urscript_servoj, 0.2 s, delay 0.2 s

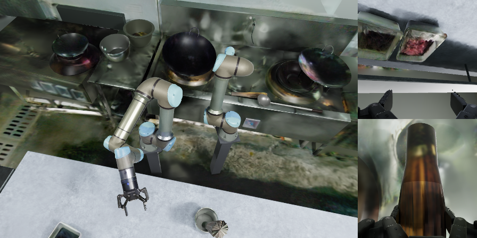R joints 65 -71 114 -160 -94 -172, 626 -463 126, 39 -25 -89, -54 -84 0, 66. L joints 232 -102 124 -167 -50 -21, -581 373 399, -88 -13 -46, 11 -99 7, 87. Camera -848 204 1561, 56 -8 -83, -14 -99 0
servoj([1.1400, -1.2448, 1.9818, -2.7904, -1.6363, -3.0012]) # right
rq_move(64) # right
servoj([4.0466, -1.7742, 2.1699, -2.9062, -0.8795, -0.3589]) # left
rq_move(2) # left

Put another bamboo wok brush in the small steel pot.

servoj([0.9243, -1.4157, 2.0349, -2.5934, -1.6220, -2.8619]) # right
rq_move(182) # right
rq_move(1) # left
